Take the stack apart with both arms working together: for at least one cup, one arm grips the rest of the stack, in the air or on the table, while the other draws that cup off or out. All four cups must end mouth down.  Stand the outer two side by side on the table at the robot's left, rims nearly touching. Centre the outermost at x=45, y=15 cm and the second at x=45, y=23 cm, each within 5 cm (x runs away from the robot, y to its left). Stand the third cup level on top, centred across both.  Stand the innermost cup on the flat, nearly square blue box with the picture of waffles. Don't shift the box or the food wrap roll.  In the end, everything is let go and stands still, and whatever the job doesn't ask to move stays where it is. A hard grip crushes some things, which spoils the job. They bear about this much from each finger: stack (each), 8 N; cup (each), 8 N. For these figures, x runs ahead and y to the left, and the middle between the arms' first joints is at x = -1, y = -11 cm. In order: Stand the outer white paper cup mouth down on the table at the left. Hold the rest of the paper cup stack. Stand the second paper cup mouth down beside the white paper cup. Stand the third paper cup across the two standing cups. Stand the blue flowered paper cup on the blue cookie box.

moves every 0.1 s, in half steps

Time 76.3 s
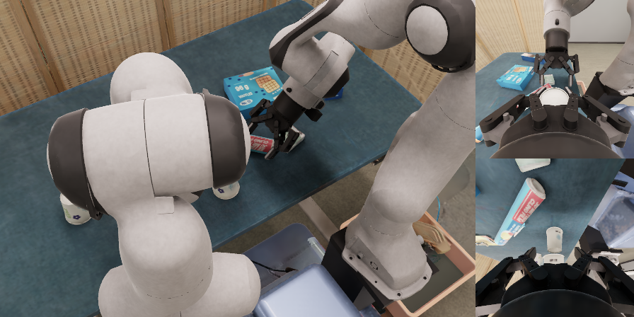C555 R514748432443573463554500416085e587610392 L503735426572551548555501416042e479610328

L497508489495504504500
L498506492
L498502496
hold
hold
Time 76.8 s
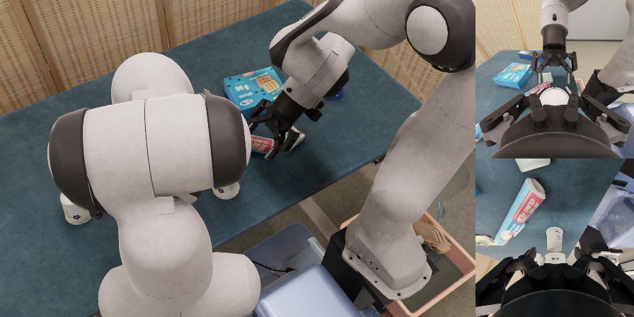C555 R514748432443573463554500416085e587610392 L503736425572553545553500415042e479610328

L497498501
hold
hold
hold
hold
L488500497
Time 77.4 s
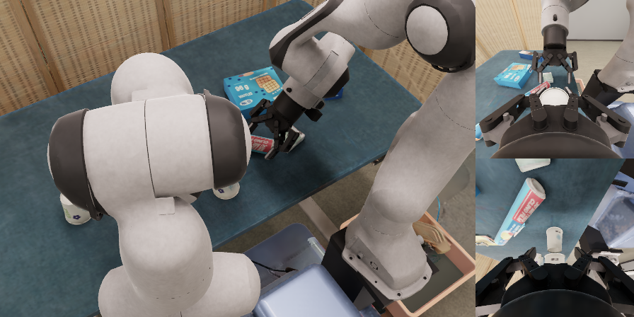C555 R514748432443573463554500416085e587610392 L503736425572553545554500416042e479610328

L474500496
L450498492
L431496490
R490502496 L405494485
R482506491 L387492484503498495500
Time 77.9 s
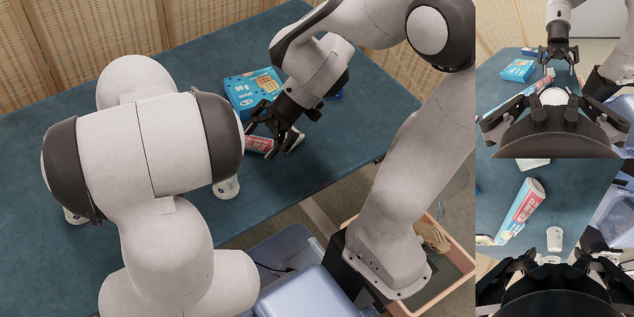C555 R514747432442573463554500416085e587610392 L492737422571555545553500415042e477610327

R467512484 L371490483503498495500
R457518478 L362490487503500495500
R443528471 L358492489
R432536469505496496500 L355498490
R419548463505496496500 L354504491
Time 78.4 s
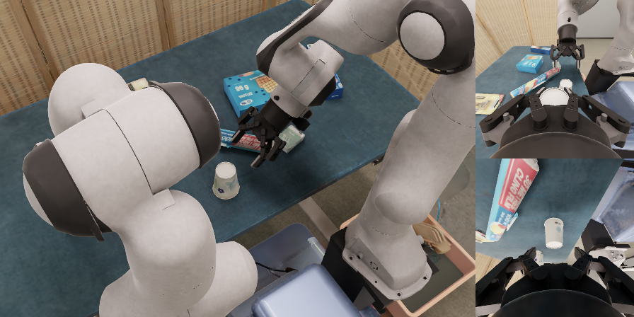C555 R504748425440571462552499415085e582610392 L466734417570554547555501416042e471610327

R411560461506496494500 L352510492
R418570465506496494500 L352512492
R429578470506494494500 L349514492
R450572483508496495500 L350516491
R465566492508496495500 L348518490502506497500
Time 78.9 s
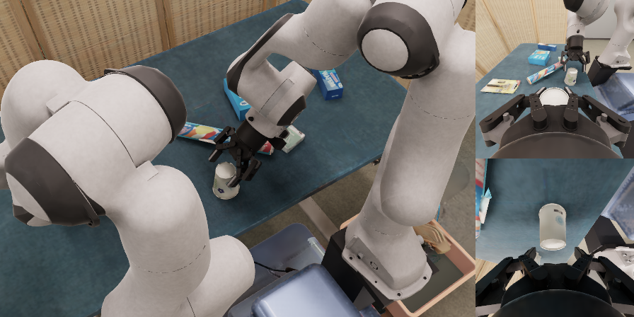C555 R491757416441571462553498415085e566613394 L439732413570553547556500417042e462613333

R478552498508496495477 L361520493502506497500
R485540502507496497477 L374520494504506498500
R488528504507498497481 L400526498503508499500
R491518506506498499490 L419532501503508499500
R494514506506498499500 L446538504503510499500
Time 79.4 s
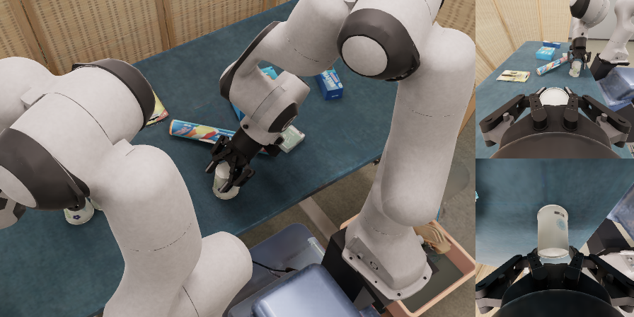C555 R489762415442572462553498415062e560615395 L419733410570553548557498418042e453617341

R496512507506496499500 L464544505504510500500
R497512505506496499500 L479544503506508499500
R497512505506496499500 L486540503506508499500
R497512505 L491532504506506499500
R498508503 L491526504507506500500
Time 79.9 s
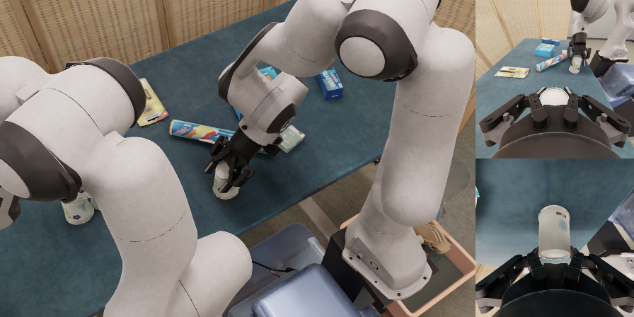C555 R488763416443573463554499416061e559616395 L417738410571554546556497417042e450620345

R500506504 L490518505507506500500
R501502503 L490514505507504500500
L489512507507504500500
R501498503 L490512508507504500500
R501496503 L490512508507504500500
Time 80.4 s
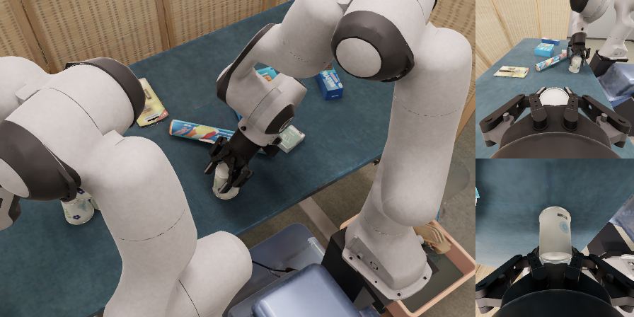C555 R488764416443573463554500416061e558616395 L417739410571554545555497417042e449621345

R502496501 L491512506507504500500
L491512506507504500500
L491510506
L494506506
L497500505
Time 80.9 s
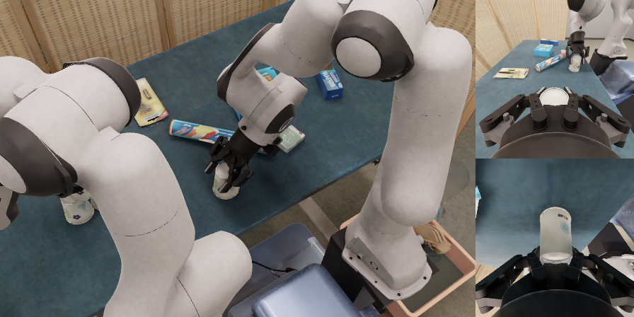C555 R488763416443573463554500416061e558616396 L416741410572552545553500415042e447622348

hold
hold
hold
hold
hold
R503496499500500500478 L503498499500498500540
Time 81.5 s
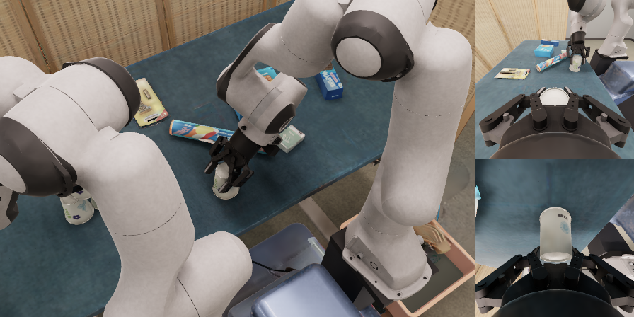C555 R488763416443573463554500416060e558616396 L416741411572552546553500415044e447623348

R504496500500500500478 L503498499500498500540
R504496500500500500482 L504498498500500500540
R504498500500500500492 L504500498497500501531
R506498499 L501496494497500501523
R507500497 L496492491497500501515
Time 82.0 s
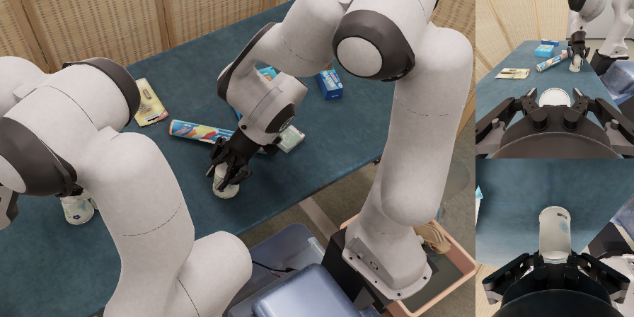C555 R488763416443573463554500416040e559616396 L415741411572552546554500416082e447623348

R507496497 L491486485497500501506
R507490497 L486480482
R505480496 L480470476
R505474496 L473464471
R507464497 L465456466
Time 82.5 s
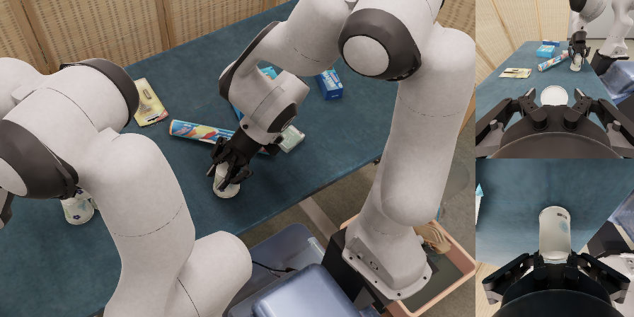C555 R489761416442573463555501416040e561615395 L412738409571552548555501416085e447622346

R507456497 L456450461
R505446496 L449446456
R505438496 L443442455
R504430498 L446446462494502499500
R504426498 L449452468494502499500
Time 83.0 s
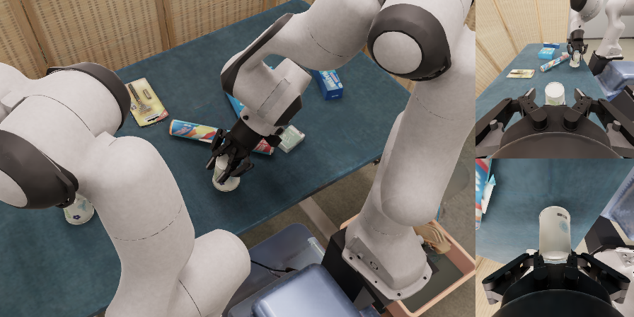C555 R489752416443573463556501417040e571612392 L403729403571551549555504416085e446621343

R502432501 L467468477492502497500
R501440506 L483482485490502496500
R504460505 L495492490490504496500
R505480503498504496500 L499498490490504496500
R506494501496504495500 L499498490490504496500
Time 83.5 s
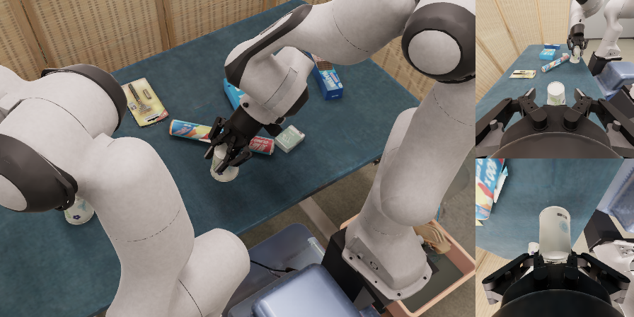C555 R488743416441572463555502417040e580610389 L400726401571551549555503416085e445621342

R506502499496504495500 L498500492490504496500
R504504500497502493500 L497500493494502499500
R504502500497502493500 L495500497
L497502498
hold
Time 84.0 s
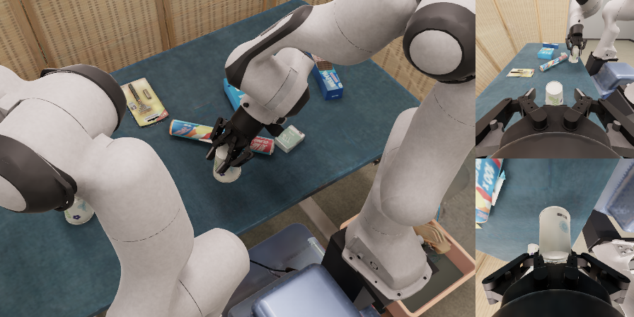C555 R489743416443573463554500416040e581610389 L400725400572552546554500416085e445621342

hold
hold
R496498500
R496498500
R496500500
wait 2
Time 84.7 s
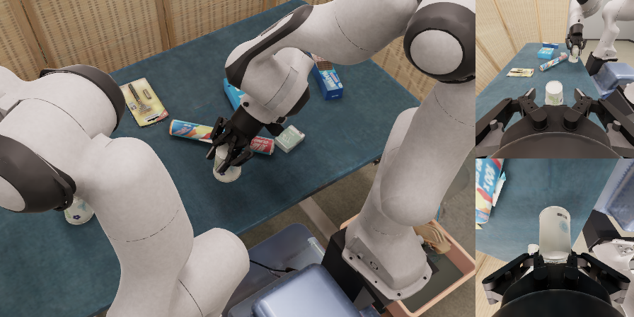C555 R489743416443573463554499416040e581610389 L400726400572552546554500416085e445621342

hold
hold
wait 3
R503502514
R506502525
R511500550
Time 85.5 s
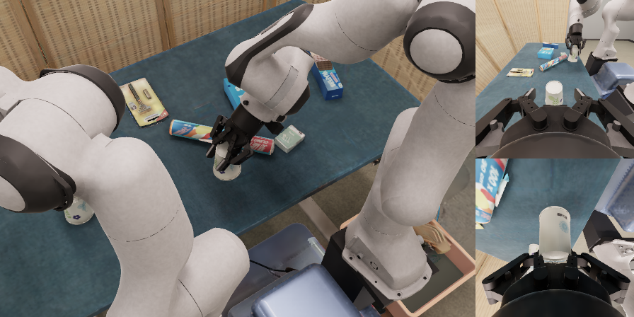C555 R489743418443574464554500416040e581610389 L400726400572552546554500416085e445621342

R516500569
R520502595
R525502615
R530504640
R533506655
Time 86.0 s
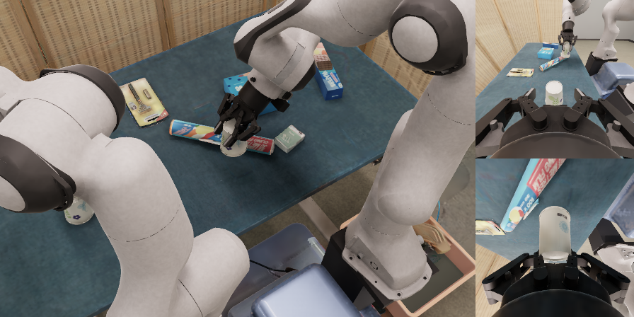C555 R494741438443574465553501415040e579611394 L400726400572552546554500416085e445621342

R533508665
R534512668496496502500
R533514669496494502500
R536516669497492501500
R535518671497490501500
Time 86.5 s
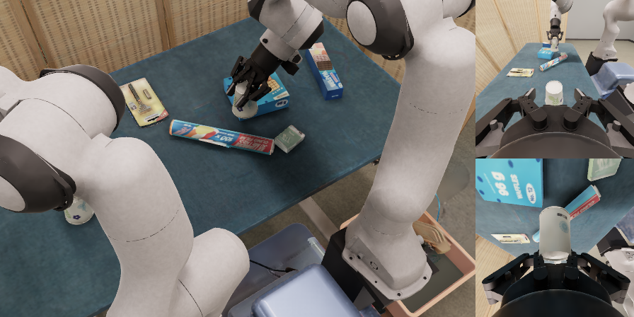C555 R501739469442574467550501414040e569615405 L400726400572552546554500416085e445621342

R534518672497490501500
R528526662497490501500
R526534651496490502500
R516550609496488502500
R510562575496488502500
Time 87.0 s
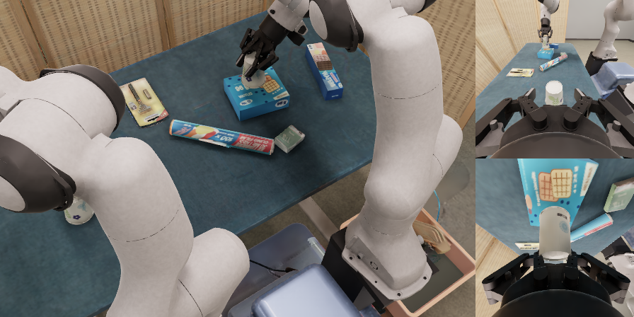C555 R507741497443575467551500414040e558625420 L400726400572552546554500416085e445621342

R503562537495490504500
R496554514496492507500e485540547
R494540501496492510500e498528534
R496526500498494511500
R499514502500496512500
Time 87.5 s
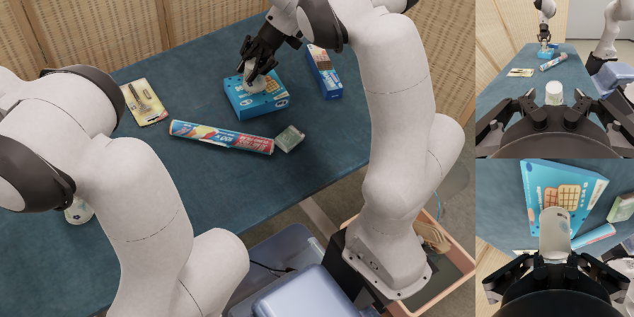C555 R507749499446576464553497415040e555631425 L400726400572552546554500416085e445621342

R500508504501498510500
R498506503501498510500
R498506503501498510500
R496506502501498510500
R496506502501498510500
R498506503499498509500
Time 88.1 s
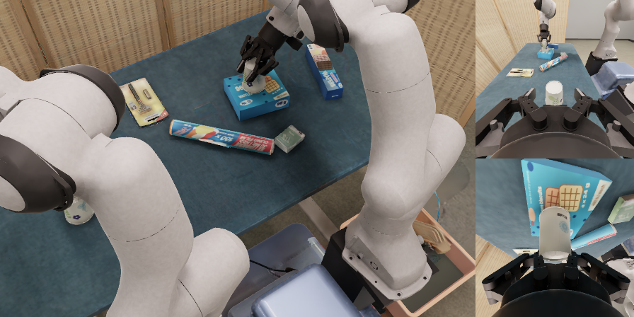C555 R507750499444575464554499416040e555631426 L400726400572552546554500416085e445621342

R499506502499498506500
R499504502
hold
R497498498
R497498498
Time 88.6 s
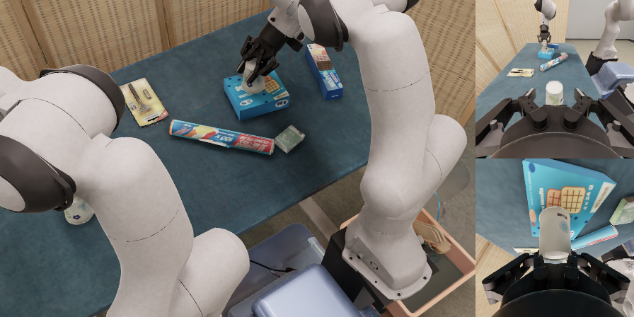C555 R507750499443573463554500416040e556632427 L400726400572552546554500416085e445621342

hold
hold
hold
hold
R503498499500500500540
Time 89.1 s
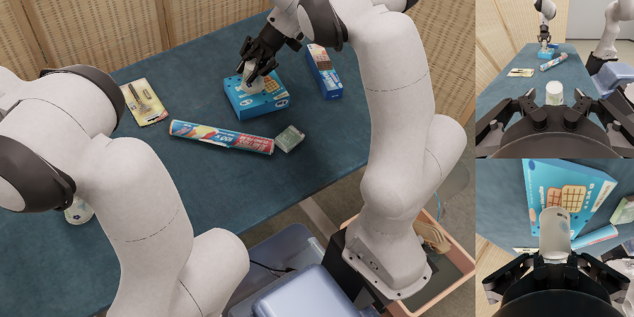C555 R507750499443573463554500416042e555632428 L400726400572552546554500416085e445621342

R503498499500500500540
R503498499500500500540
R503498499500500500533
R506494499500500500524
R509490501500500500514
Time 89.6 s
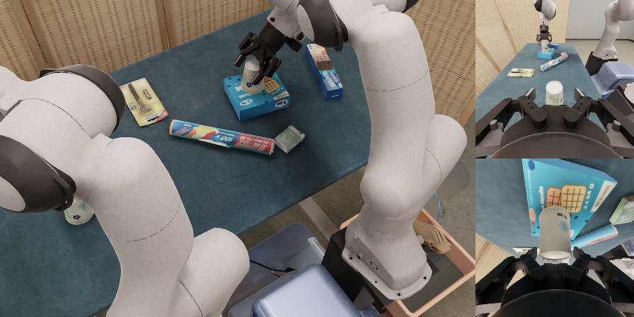C555 R507750499443573463554500416083e555632428 L400726400572552546554500416085e445621342

R515482502500500500505
R520474506
R525462509
R531454510
R539444510
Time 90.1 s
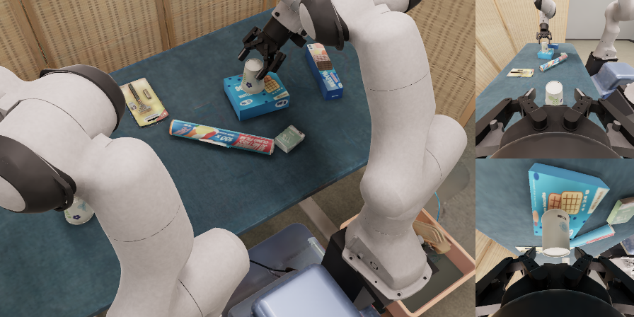C555 R510747502442572463554500416085e557631428 L400726400572552546554500416085e445621342

R543436510
R548428514
R550422517
R544426520
R536434522499502494500
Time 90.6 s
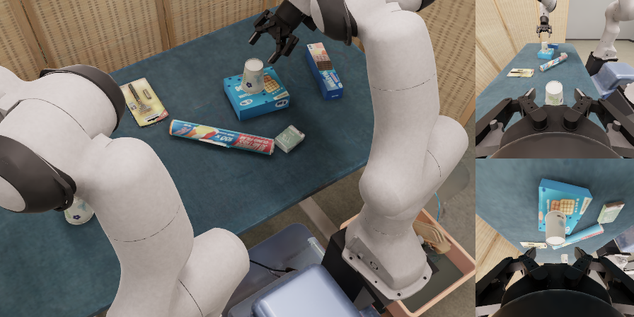C555 R518735507441572463555502416085e561629427 L400726400572552546554500416085e445621342

R523456512497502493500
R512476503497502493500
R506490494497500493500
R504496490495500492500
R504496490495500492500
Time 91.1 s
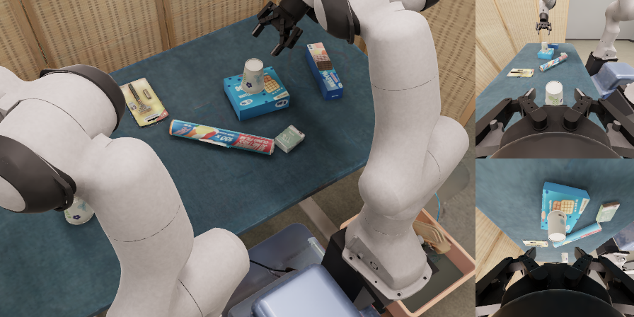C555 R520731509441572463554502416085e563628427 L400726400572552546554500416085e445621342

R505496492497500493500
R501496494
R500494496
R498494496
R499494497
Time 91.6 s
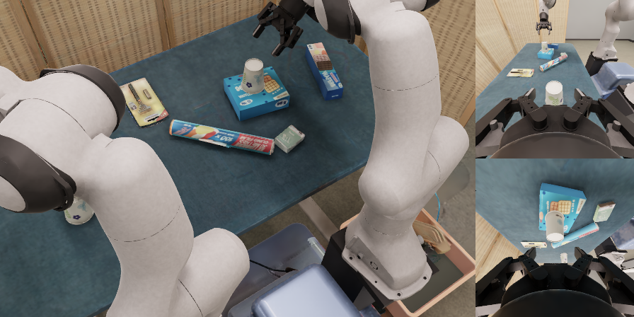C555 R520731508443573462555500416085e563628426 L400726400572552546554500416085e445621342

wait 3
R501504498
R501504498
R501504498
R501504498
hold
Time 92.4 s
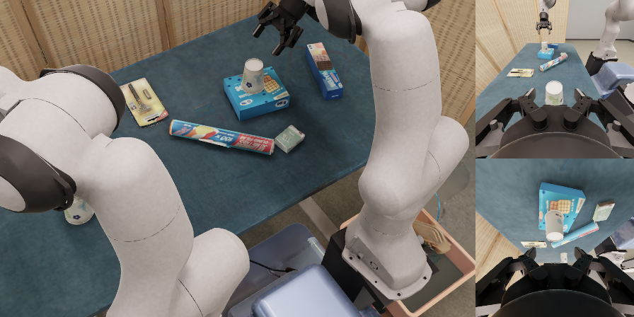C555 R520731507443573462555499416085e563627426 L400726400572552546554500416085e445621342

hold
hold
hold
hold
hold
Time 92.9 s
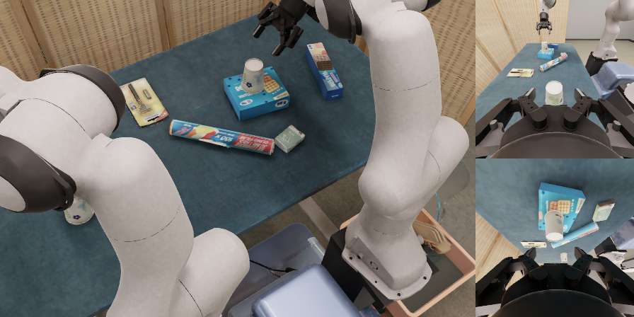C555 R520731507443573462554499416085e563627426 L400726400572552546554500416085e445621342

hold
hold
hold
hold
hold
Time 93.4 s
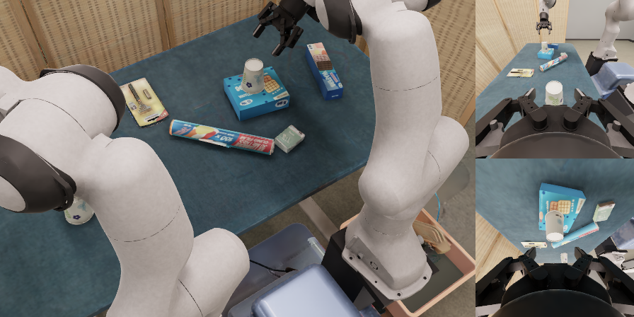C555 R520731508443573463554500416085e563627426 L400726400572552546554500416085e445621342

hold
hold
hold
